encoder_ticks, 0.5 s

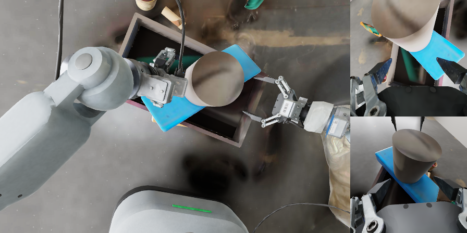R joints 23 38 -73 98 47 -5 -36, 488 -11 425, 14 76 -63, 96 3 26, 100. L joints -7 -19 45 -103 -24 20 58, 482 209 422, 24 -48 -84, -97 -3 -25, 101. Camera 390 285 1029, -2 -16 -99, 23 -96 15
2307,2477,1215,3164,2587,1989,1639,100,1966,1831,2558,875,1780,2281,2712,101

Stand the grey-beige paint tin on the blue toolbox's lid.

2337,2342,1209,3258,2571,2004,1593,101,1964,1965,2544,824,1752,2212,2749,101
